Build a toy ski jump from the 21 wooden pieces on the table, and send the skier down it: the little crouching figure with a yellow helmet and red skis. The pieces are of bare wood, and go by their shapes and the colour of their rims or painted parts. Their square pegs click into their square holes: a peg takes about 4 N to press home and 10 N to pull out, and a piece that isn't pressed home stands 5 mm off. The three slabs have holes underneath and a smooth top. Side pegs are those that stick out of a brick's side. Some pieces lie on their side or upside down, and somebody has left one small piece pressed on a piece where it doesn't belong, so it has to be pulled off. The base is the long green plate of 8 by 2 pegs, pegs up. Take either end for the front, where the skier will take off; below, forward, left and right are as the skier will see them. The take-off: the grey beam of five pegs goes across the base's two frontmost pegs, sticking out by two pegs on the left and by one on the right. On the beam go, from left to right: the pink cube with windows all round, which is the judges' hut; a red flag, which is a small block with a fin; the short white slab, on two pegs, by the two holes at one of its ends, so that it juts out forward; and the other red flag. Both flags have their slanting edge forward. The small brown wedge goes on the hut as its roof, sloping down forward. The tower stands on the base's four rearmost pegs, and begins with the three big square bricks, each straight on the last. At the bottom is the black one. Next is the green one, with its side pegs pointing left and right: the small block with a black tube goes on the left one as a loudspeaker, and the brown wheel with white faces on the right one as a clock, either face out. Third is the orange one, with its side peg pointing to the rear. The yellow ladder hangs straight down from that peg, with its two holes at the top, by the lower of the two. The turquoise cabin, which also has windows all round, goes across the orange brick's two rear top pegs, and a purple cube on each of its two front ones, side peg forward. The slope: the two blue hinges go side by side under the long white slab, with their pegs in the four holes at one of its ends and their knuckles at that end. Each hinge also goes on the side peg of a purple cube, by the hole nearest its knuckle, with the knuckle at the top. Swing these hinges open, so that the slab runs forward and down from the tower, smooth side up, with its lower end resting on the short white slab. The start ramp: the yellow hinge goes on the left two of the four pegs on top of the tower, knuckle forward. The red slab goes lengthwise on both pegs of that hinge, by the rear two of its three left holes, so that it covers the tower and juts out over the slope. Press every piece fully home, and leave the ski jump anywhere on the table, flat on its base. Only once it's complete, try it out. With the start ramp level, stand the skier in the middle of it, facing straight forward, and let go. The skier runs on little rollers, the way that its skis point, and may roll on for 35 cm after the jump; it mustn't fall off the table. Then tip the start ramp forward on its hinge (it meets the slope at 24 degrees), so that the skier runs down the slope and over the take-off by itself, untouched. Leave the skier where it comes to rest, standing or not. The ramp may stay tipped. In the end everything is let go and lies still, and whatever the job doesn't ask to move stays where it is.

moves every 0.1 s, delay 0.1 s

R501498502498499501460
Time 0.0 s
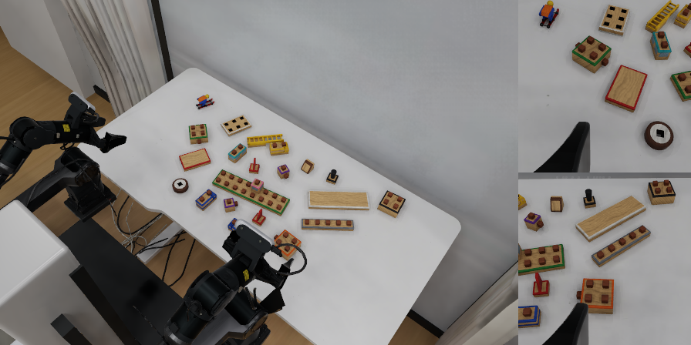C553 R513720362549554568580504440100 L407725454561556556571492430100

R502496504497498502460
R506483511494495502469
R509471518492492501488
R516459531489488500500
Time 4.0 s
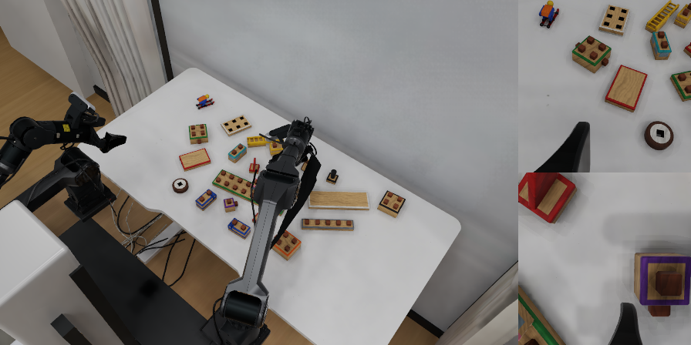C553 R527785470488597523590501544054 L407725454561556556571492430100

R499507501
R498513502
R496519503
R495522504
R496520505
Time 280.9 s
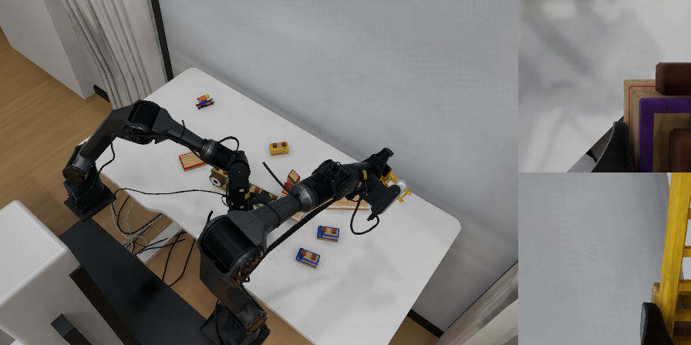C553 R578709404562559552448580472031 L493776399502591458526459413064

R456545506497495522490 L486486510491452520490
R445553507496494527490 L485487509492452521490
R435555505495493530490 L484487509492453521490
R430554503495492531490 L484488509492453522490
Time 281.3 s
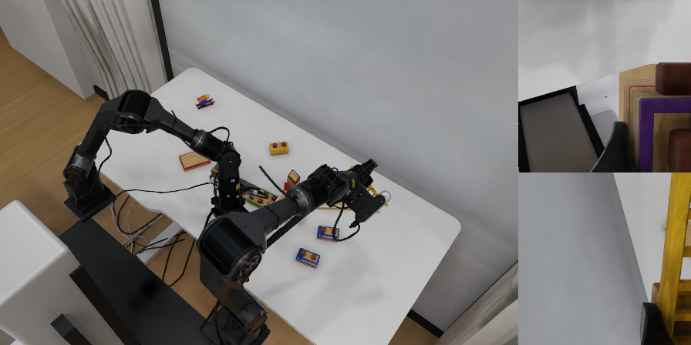C553 R566722406545572552433566467031 L487772401504588452575466443064

R425549501495492531490 L483489510491453522490
R422545499496491531490 L483489510491453523490
R419538497496491532490 L482490509491454523490
R416534495496491533490 L482490509492454524490
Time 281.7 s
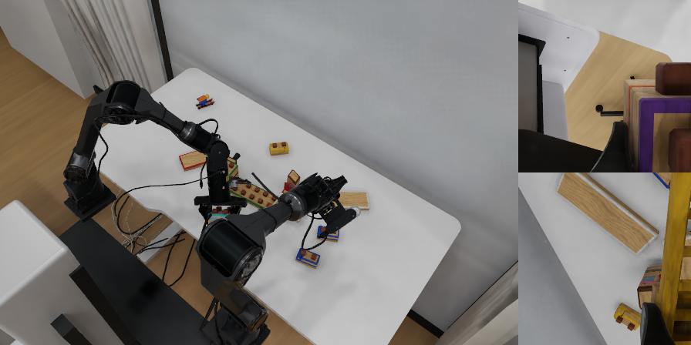C553 R543738405515585550419540458031 L481769404507585448599486491064

R413527493497491533490 L482491508492456523490
R412522491497491534490 L483492508492458523490
R411515489498491534490 L485494507493464519490
R410510488498491535490 L487495506494469517490
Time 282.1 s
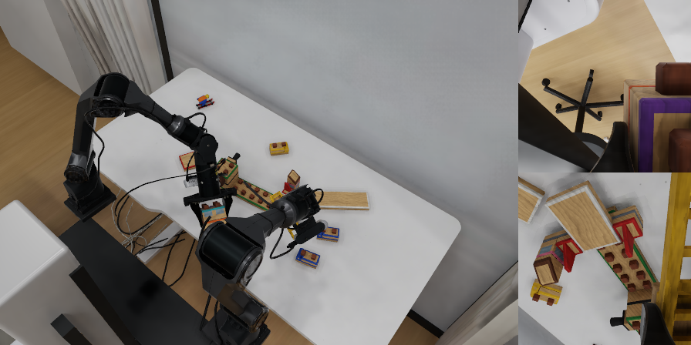C553 R517747403482586547414510449031 L474767406510583445592513536064

R415506489498492533490 L491496505495477512490
R420503491499493532490 L494497504497482509490
R434506495499495525490 L497498503498489505490
R445510498498497520490 L498498502499494502490
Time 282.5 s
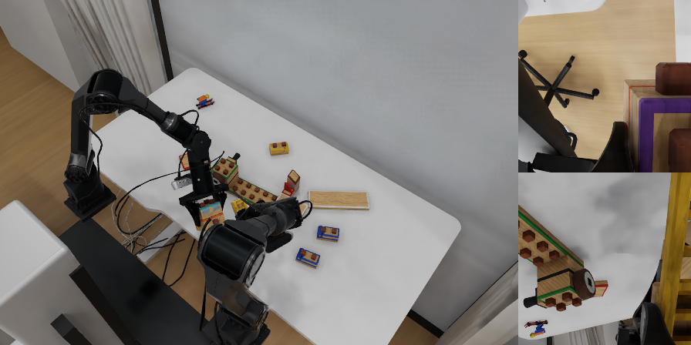C553 R492749400452576544420483442031 L471766407513582444579527556064

R463511502498499512490 L499498502500497501490
R476511505498500507490 L499498502
R487508504498500504490 L499499502
R491504501498500504490 L499499502
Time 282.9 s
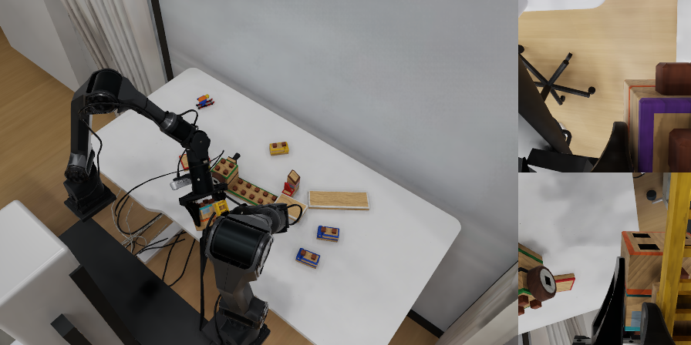C553 R482753400443571542424474441031 L471766407513581443577528558064

R493502498498500504490 L499499502
R493501498498500504490
R493501498498500504490
R493501498498500504490
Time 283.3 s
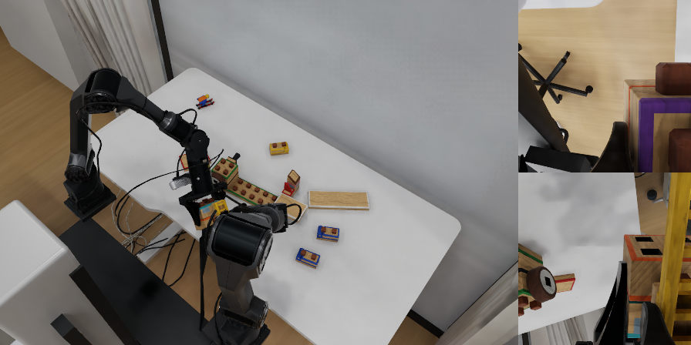C553 R481753401443570542424474441031 L471765407514581444576528559064

R494500498498500503490
R496500498
R497499498
R498499498
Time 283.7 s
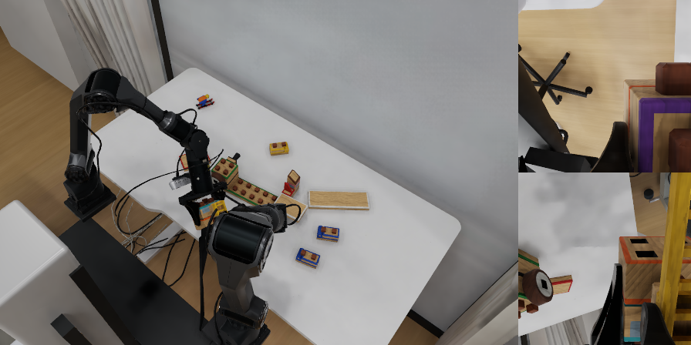C553 R480754401442570542424472441031 L471765407514582444576528559064

hold
hold
hold
hold
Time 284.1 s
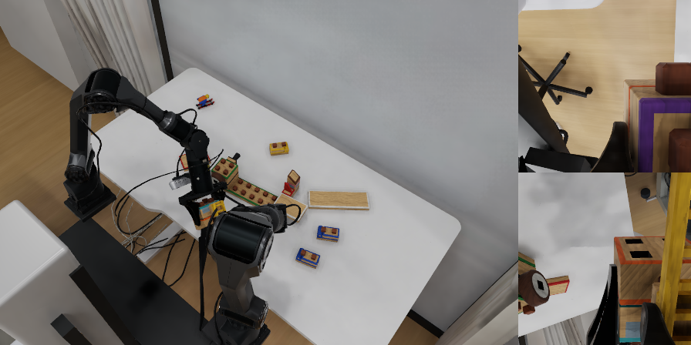C553 R480753400441570541425471441031 L471765407514582444576528559064

R498503500
R496506501499499498490
R496506502
R498506503
R501504504
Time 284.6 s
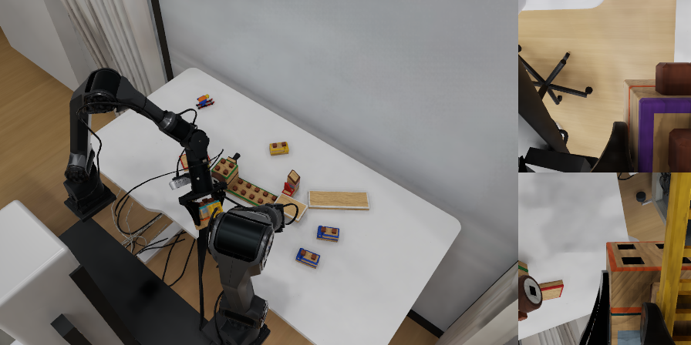C553 R478754400440570539426470440031 L471765407514582444576528559064

R502503503
R503502503
R503502502
R503502502
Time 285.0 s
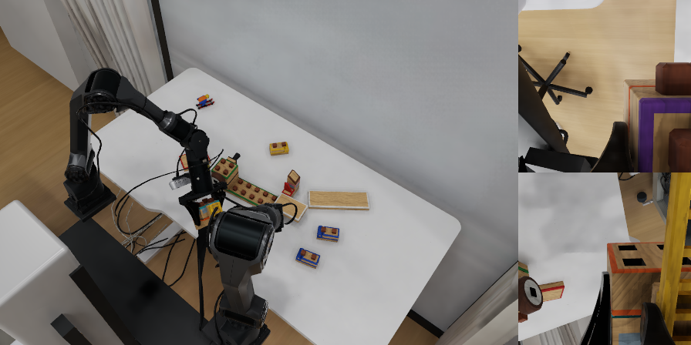C553 R478755400441570539425470441031 L471765407514582444576528559064

R503502502
R502501502
R501501501
hold
hold
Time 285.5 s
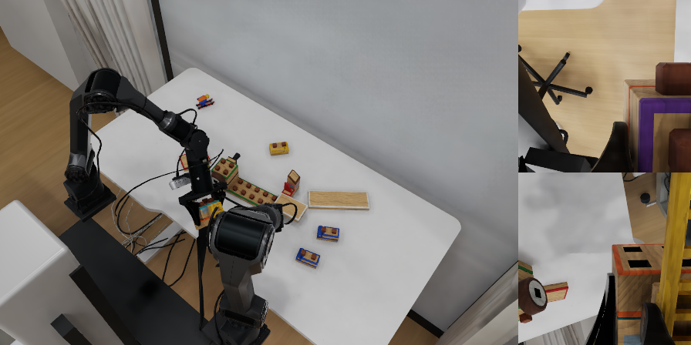C553 R478755401442571540424471441031 L471765407514582444576528559064

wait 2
R499501501
R498502502
R497504503
R496505504
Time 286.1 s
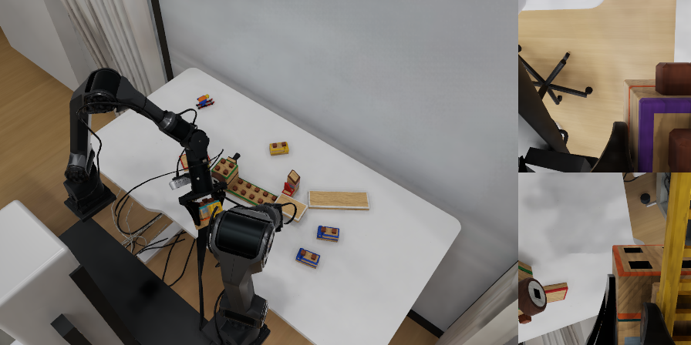C553 R478756401442571540425471441031 L471765407513582444576528559064

R497504503
R498502501
hold
hold
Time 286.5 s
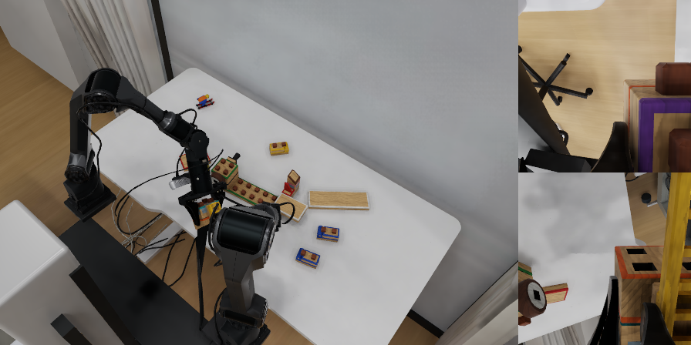C553 R477757402442571540424472441031 L471766407513582444576528559064

hold
R497503500 L505496498499499498490
R495505501 L508492497498498497490
R495505500499499501490 L511488496497497496490
R496504498 L515484494497496495490
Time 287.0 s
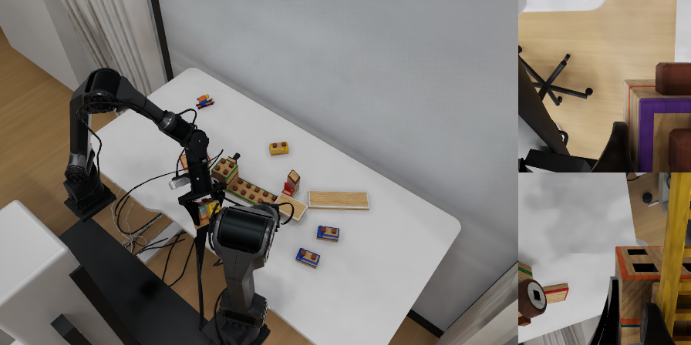C553 R477757402442571540424472441031 L471766407513582444576528559064

R496503497 L517482493496496494490
R496503496 L518480493496496493490
R496504496498498501490 L519479492496496493490
R496504496497498501490 L520478492496495493490
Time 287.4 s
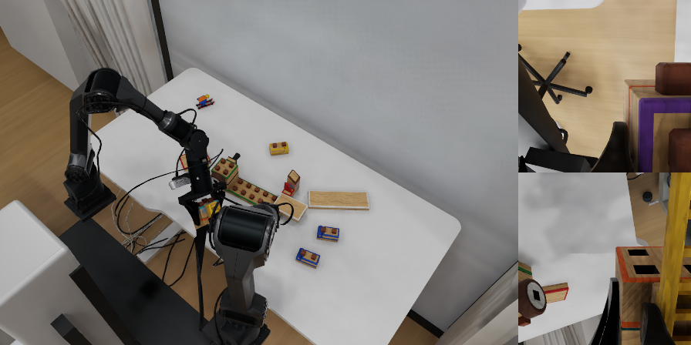C553 R476758402442571541424472441031 L471766407514581444576528559064

R496504496497498501490 L520478492496495493490
R496504496498498501490 L520478492496495493490
R497502497 L513486495498497496490
R499501499499499500490 L507493498499499498490
R499500499 L504496499500499499490
R500500500 L501499500501500500490
hold
L502499499
L502499499
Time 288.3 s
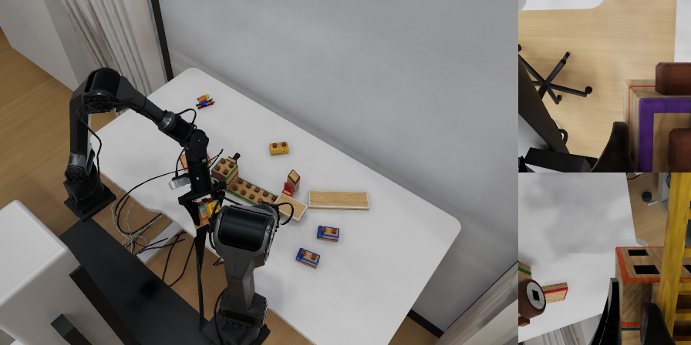C553 R476758403442571541424472441031 L471766407514582444576528559064

L502499499
L502499499
L502499499
L502499499
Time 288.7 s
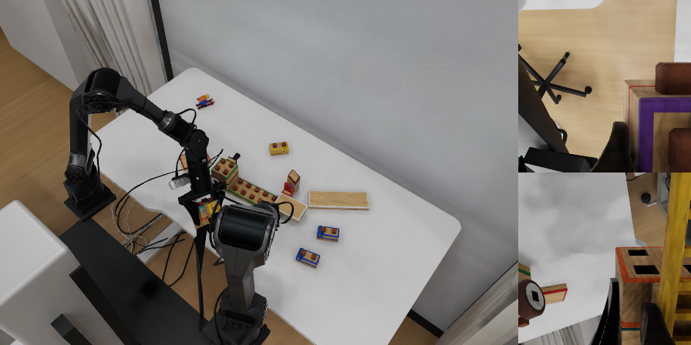C553 R476758403442571540425472441031 L471766407514582444575528560064

L502499499
L502499499
R500500499500501500540 L502499499
R500500499500501500540
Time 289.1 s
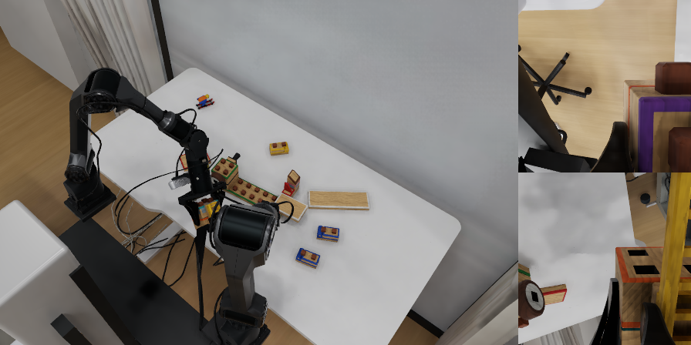C553 R476758403442571540425471441034 L471765407514582444575528560064

R500500500501501500540
R500500500501500500528
R500500500501500499512 L498501501
L498501501
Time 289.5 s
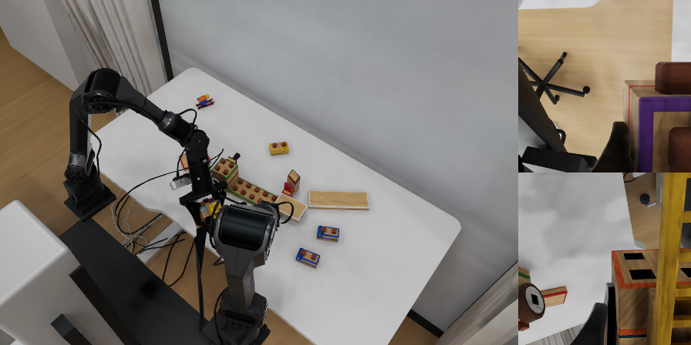C553 R476758402442571539425470441083 L472765407515582445576527560064

L498501501
L498500501
L498500501
R503495498 L498501500
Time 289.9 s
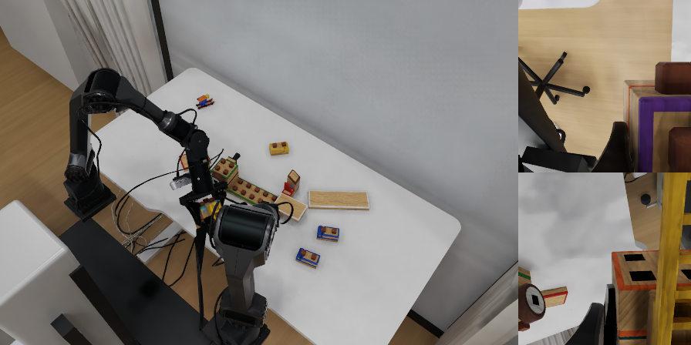C553 R476758402442571539424471441085 L472765407515582445576527560064

R506491496 L498501500
R515483494501498499500 L498500500
R523476492501496499500 L498500500
R536478508501489493500 L498500499
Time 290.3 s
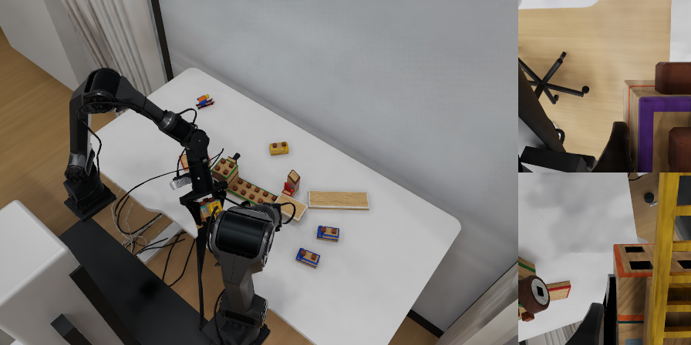C553 R479755401443571541424473441085 L472765408515582445575527560064

R546483523502482487500 L498500499
R555494536502478482500 L498500499
R558505540500477480500
R559514541500477479500
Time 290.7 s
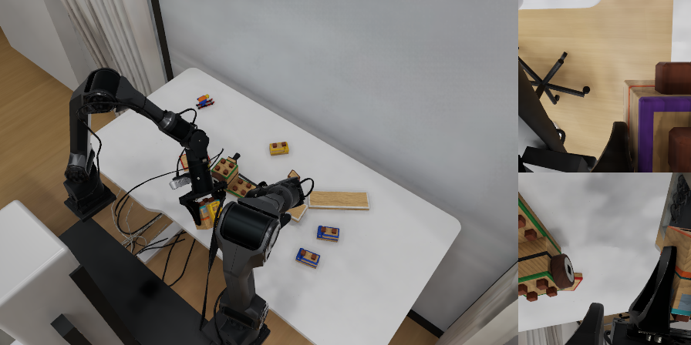C553 R494750411447578534433486427085 L471765407514582444575527560064

R560519542499477478500
R560523541499478478500
R561526541499478478500
R561530539498479478500
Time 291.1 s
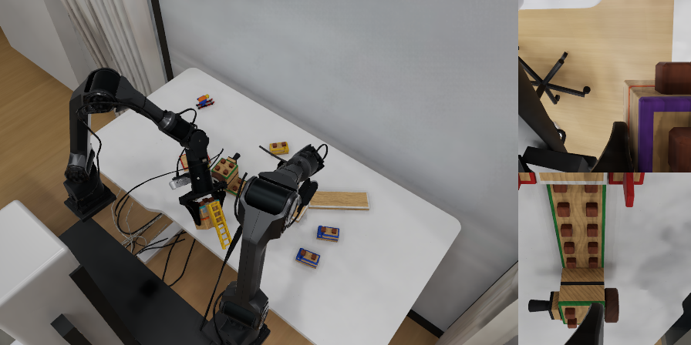C553 R513756427460589523452501412085 L471765407514582444575528560064

R562532537497479477500
R562535534496479477500
R562536532495480476500
R559539526494481478500
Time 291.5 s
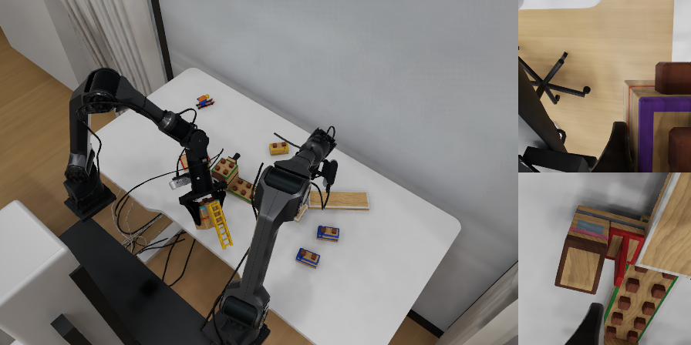C553 R532767440478596515474508404085 L471765407514582444575528560064

R554539521493483479500
R541538511492486484500
R531536503491489488500
R518528498493493493500
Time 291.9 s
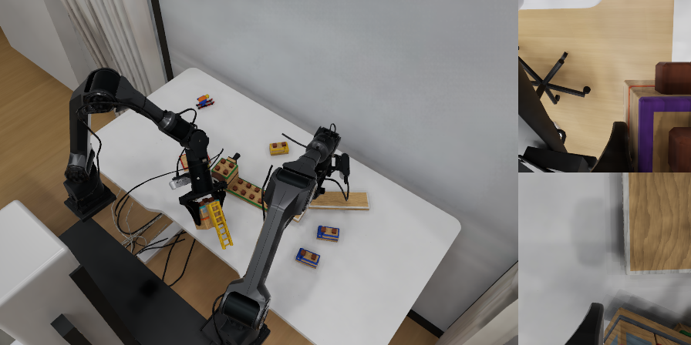C553 R548781447495600506492505400085 L471765407514582444575528560064

R510520496495496496500
R506509497497498498500
R505502500
R505499501
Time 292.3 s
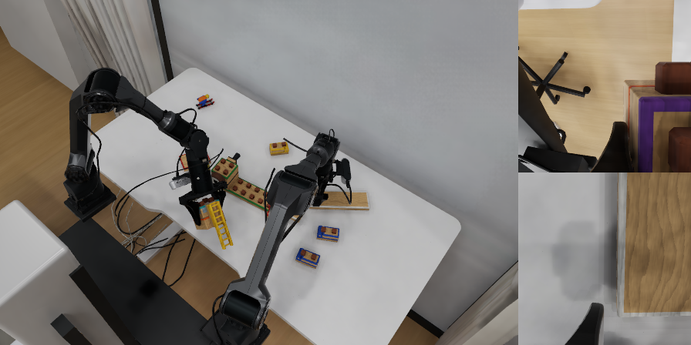C553 R550789446498600500496500400085 L471765407514582444575528560064

R504498500
R504498499
R504498499
R504499500
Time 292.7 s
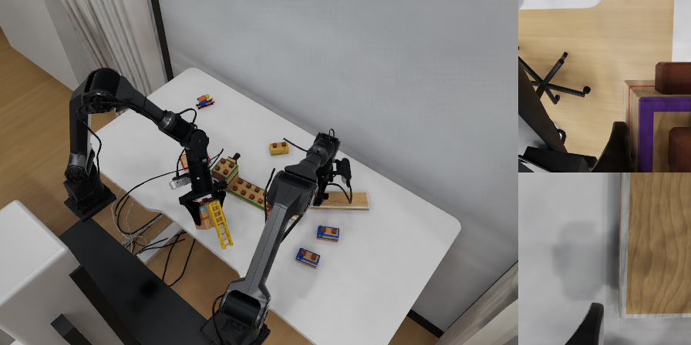C553 R550788446498600500496500400085 L471765407514582444575528560064

R503499500
hold
hold
hold
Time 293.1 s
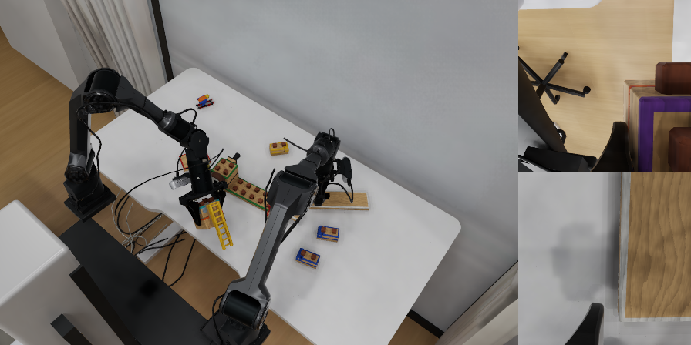C553 R551788446499600500497500400085 L471765407514582444575528560064

hold
R500506500
R499512500
R499518501
R500522501
R500521502
R500519502
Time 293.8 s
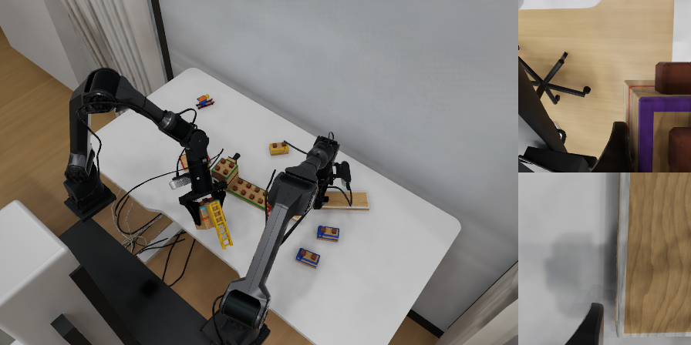C553 R551793446499600498497498400085 L471765407514582444575528560064

R500513502
R500509502
R500505502
R500503502
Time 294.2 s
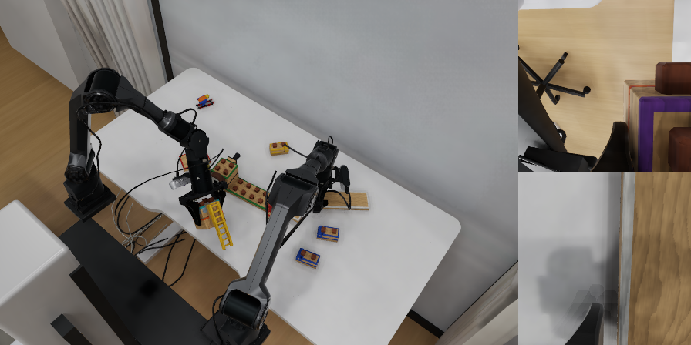C553 R551797446499600498497498400085 L471765407514582444575528560064

R500502502
R500502501
R500502501
R499502501
hold
